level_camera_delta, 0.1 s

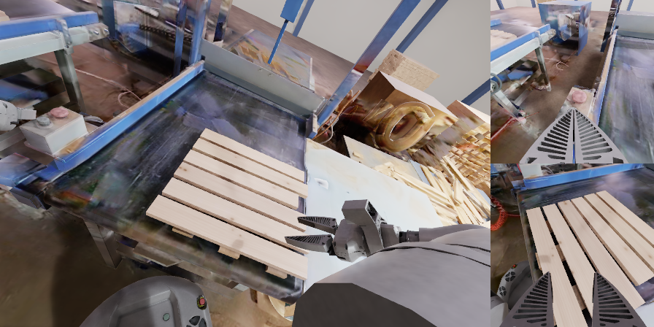R 319 462 245, -48 79 39, 62 0 78, 75. L -411 439 425, -8 65 76, 99 -1 10, 0. Base. Head -29 51. Camera 613, 24 69 68, 94 -33 0

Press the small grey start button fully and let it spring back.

R500500500500500500501 L499501502500500500500 B500500500 E500499
